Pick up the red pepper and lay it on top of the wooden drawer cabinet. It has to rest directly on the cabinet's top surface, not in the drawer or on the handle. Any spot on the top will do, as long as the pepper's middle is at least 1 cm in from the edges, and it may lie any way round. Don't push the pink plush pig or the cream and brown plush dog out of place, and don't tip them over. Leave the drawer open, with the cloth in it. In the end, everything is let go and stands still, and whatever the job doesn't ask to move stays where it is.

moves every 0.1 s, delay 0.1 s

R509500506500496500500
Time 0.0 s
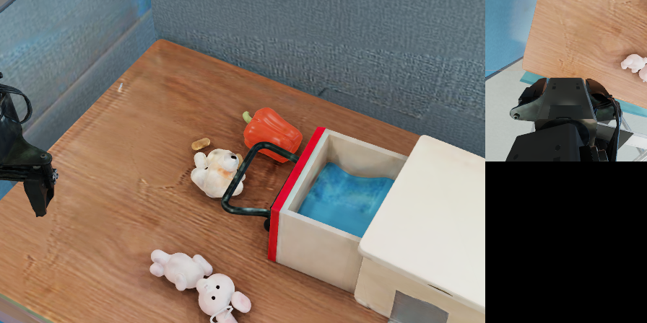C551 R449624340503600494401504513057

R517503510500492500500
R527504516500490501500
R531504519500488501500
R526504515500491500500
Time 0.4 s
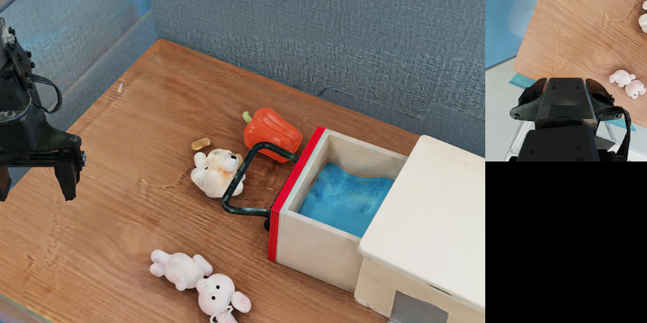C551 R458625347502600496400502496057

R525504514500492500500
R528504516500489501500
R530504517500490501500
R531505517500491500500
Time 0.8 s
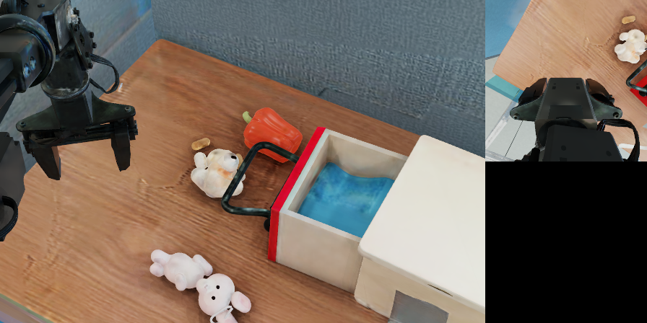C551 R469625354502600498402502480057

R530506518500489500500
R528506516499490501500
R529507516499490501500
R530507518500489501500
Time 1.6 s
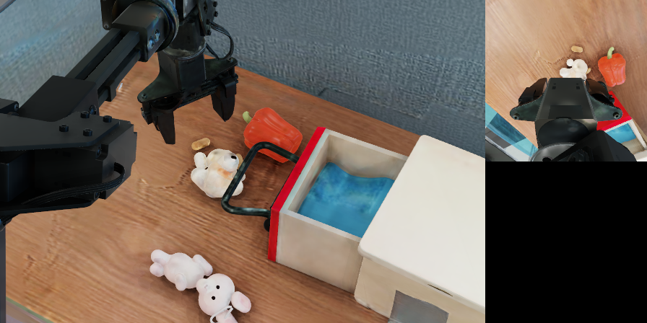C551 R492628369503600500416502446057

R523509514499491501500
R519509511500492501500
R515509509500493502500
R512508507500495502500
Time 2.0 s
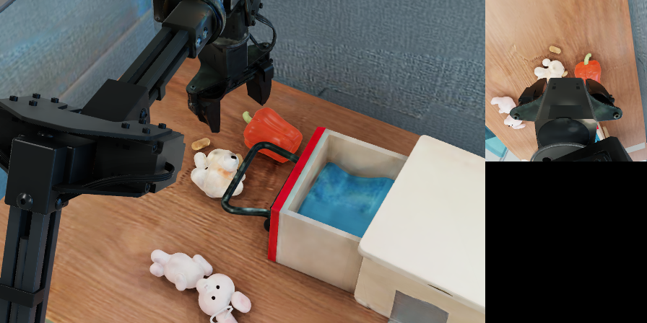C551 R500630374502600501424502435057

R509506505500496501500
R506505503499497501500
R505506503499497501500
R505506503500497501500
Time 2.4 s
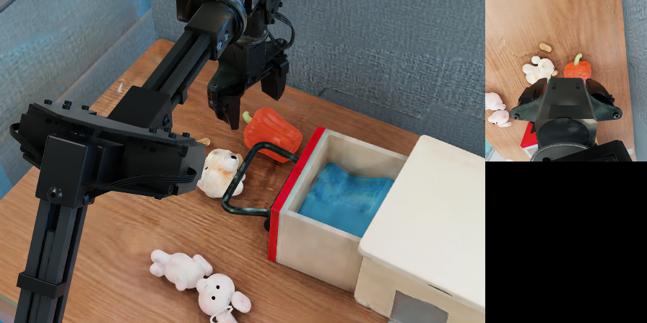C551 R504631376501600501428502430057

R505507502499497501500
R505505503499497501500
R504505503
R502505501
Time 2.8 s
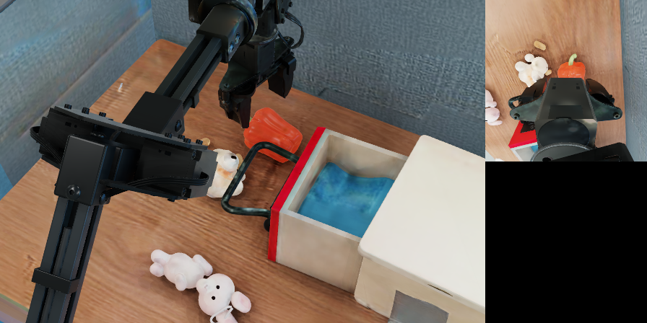C551 R506632378501600501431501427057

R500503499
R499502498
R498502499
R498502499
R499502499
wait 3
R502505504501499500500
R503509508
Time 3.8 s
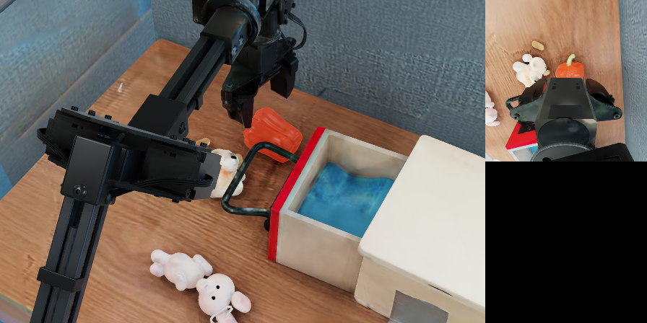C551 R506633378500600501431501427057

R502518506501498499500
R501521503
R501513502
R501514500
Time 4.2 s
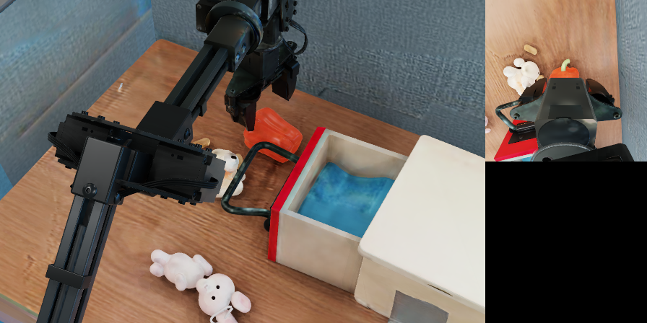C551 R507637380501600503432503426057

R500515500
R500514500
R500512500
R500509499
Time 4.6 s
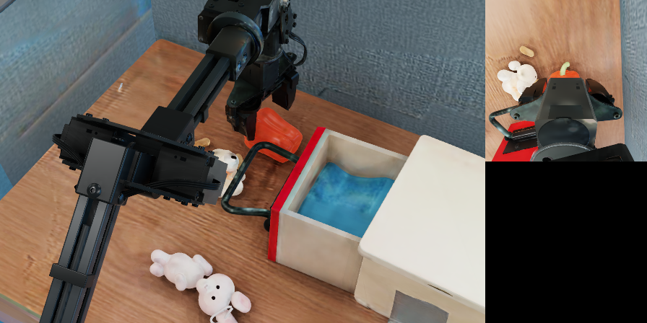C551 R507641381501600503432503426057

R500508500
R500510500
R500511500
R500509499
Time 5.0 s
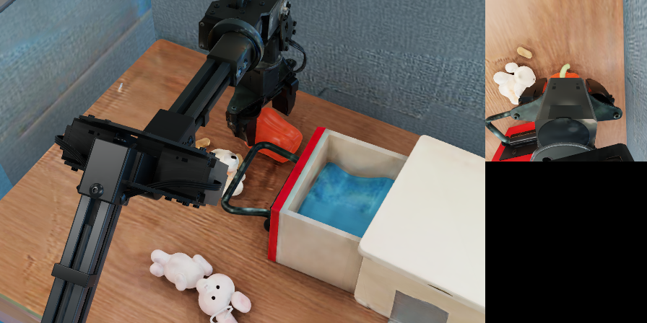C551 R507643381501600503432503426057

R499507499500499500460
R500504500500499500460
R500503500499499500460
R500502500500499500460
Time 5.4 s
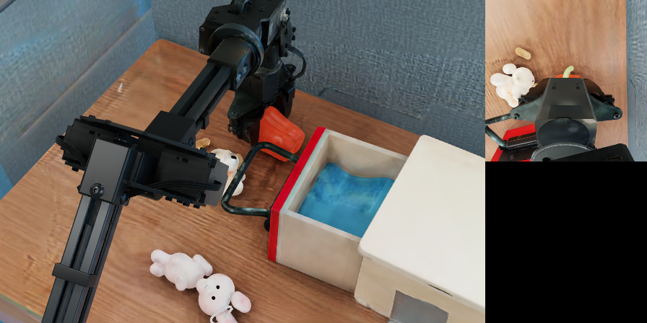C551 R507644381501600503433503426046

R500503499500499500460
R500503499499500500460
R500502500
hold
hold
R499502499
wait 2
R499491500
R499481501
R500468501
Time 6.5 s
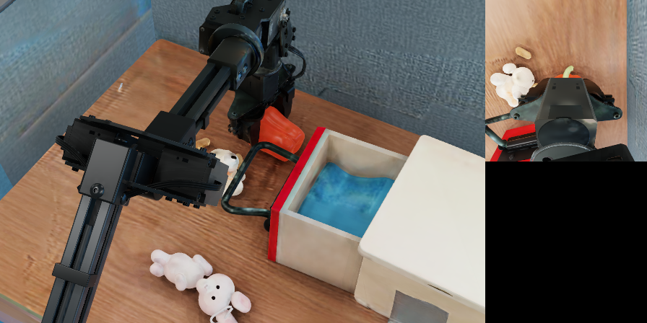C551 R507644380500600501433500426046

R500456502
R504446498
R509440493504500499490
R519445481504500498490
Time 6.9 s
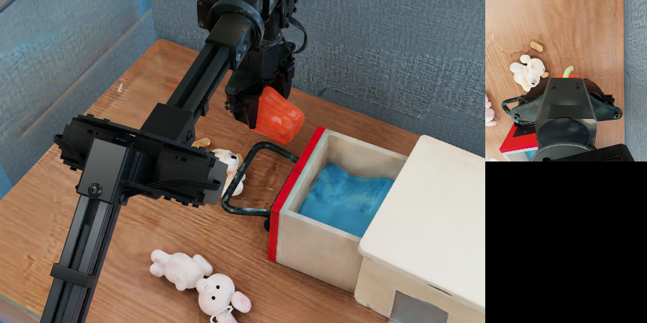C551 R507630378499600498434498425046

R527454471503501499490
R528465467502502499490
R527478468
R522483471
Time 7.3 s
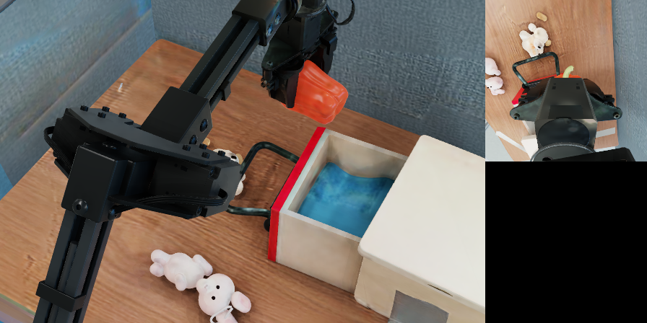C551 R517617367500600500433499425046

R521484472
R524486471503501499490
R524488471
R524491470
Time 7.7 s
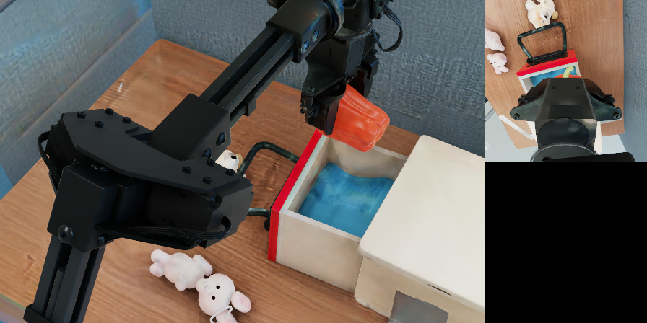C551 R525615356499600500434499425046

R523492470
R522494471
R522497473
R519499476
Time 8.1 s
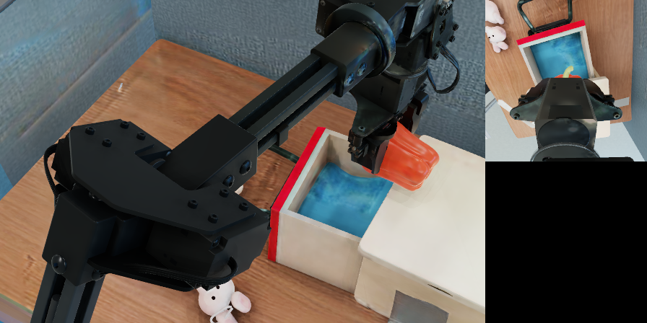C551 R534615345499600500434500425046

R515499480
R511497484
R508500489
R506501492
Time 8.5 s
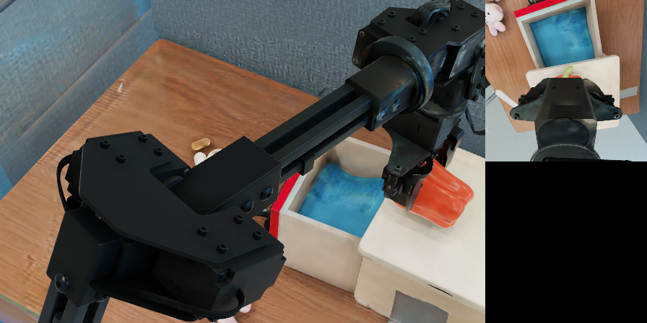C551 R539617339499600500433500426046

R505502494
R504500495
R504501494
R503501494
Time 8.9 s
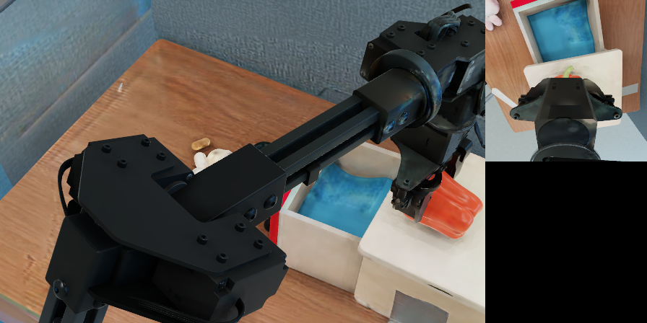C551 R540618337500600502434502425046

R502501496
R502505497
R501505497
R501504497
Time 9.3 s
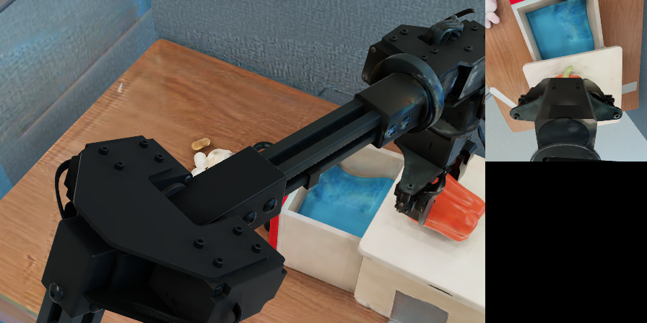C551 R541618337502600503433503425046

R501503496
R501503496
R500503497
R501503497
R501503497
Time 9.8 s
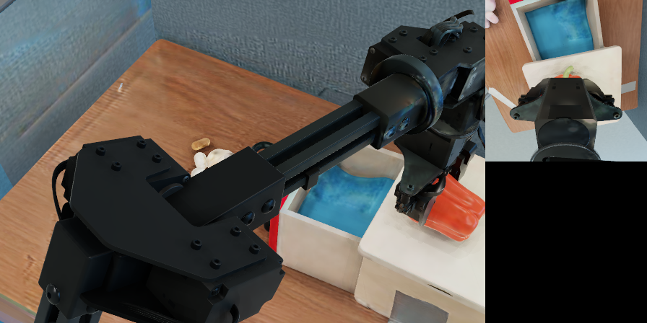C551 R541618337502600504434504425046

R500503497
R500502498
R500502499
R500502499
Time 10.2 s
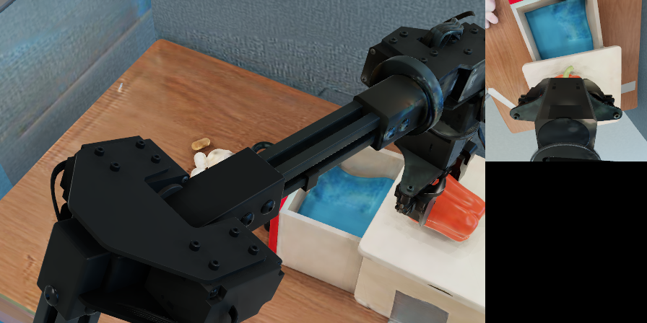C551 R541618337502600504433505426046

R500502499
hold
hold
R500501499499500500514
R500501499499500500512
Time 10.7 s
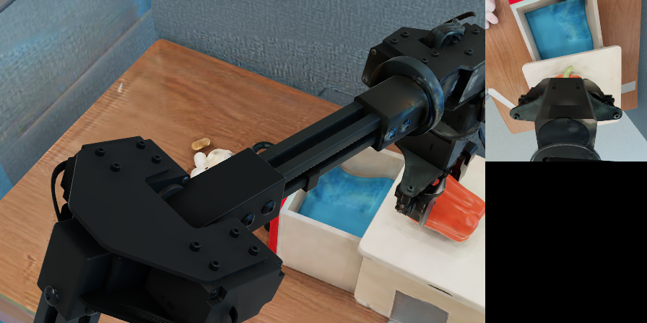C551 R541618337502600504433505426046

R500501500500500500510
R501494503
R500495503
R501496502
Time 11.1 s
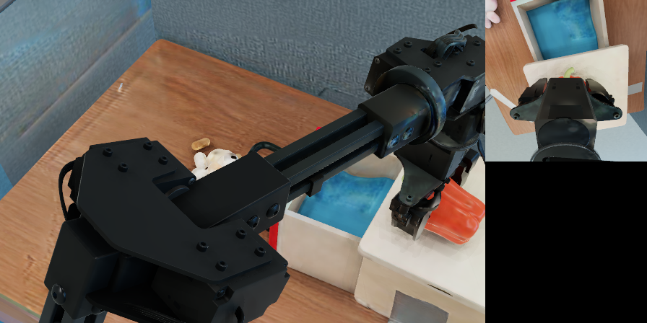C551 R540620336500600503433502426056

R500496502
R500486501
R500474501
R500458501
R500446501
R501461501
R501483500
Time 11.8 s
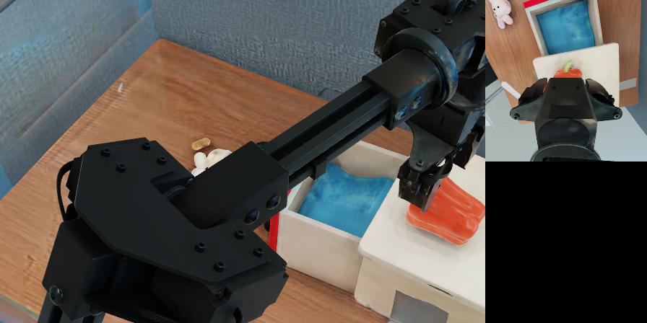C551 R540607336500600502433501426056

R500495500
R499495500
R499495500
R499495500
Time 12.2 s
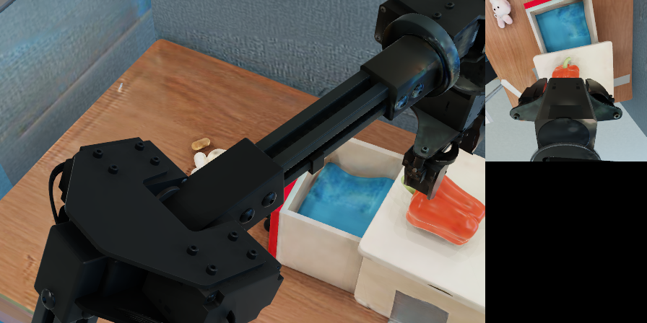C551 R540606336500600502433502426056

R500497500
R500498500
hold
hold
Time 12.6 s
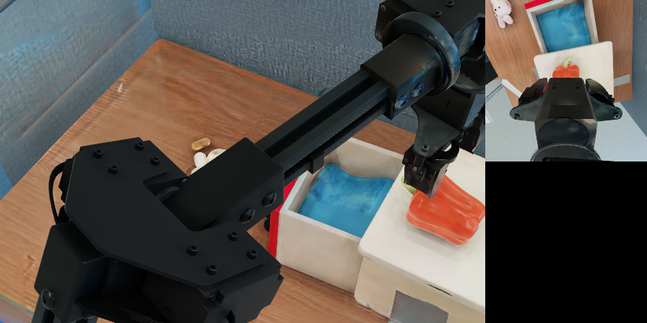C551 R540605336500600503433502426056

hold
hold
hold
hold
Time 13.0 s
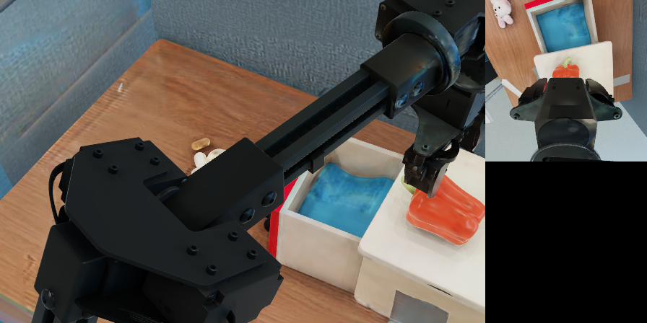C551 R540605336500600503433502426056

hold
hold
hold
hold
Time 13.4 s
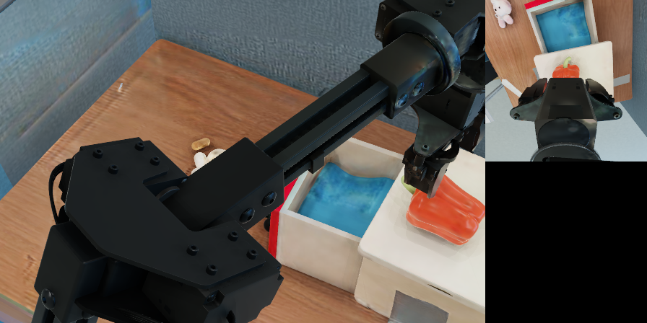C551 R540605336500600502433502426056

hold
hold
hold
hold
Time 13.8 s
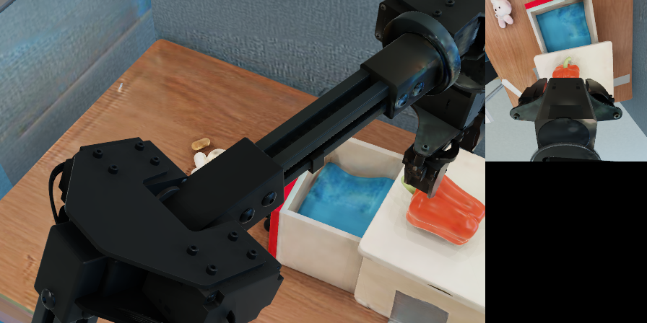C551 R540605336500600502433502426056

done
